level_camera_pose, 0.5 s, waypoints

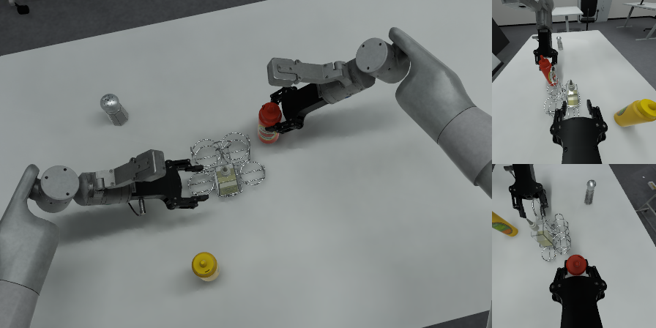R 53 929 379, -70 70 -10, -13 1 99, 40. L -94 917 236, 86 48 18, 20 0 -98, 52. Camera 1030, 0 96 29, 100 0 0
R513732345430570490487501599040 L477729309586548518520500402052

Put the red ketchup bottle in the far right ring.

R512708341434570472461500592034 L468719278574567501500500400070
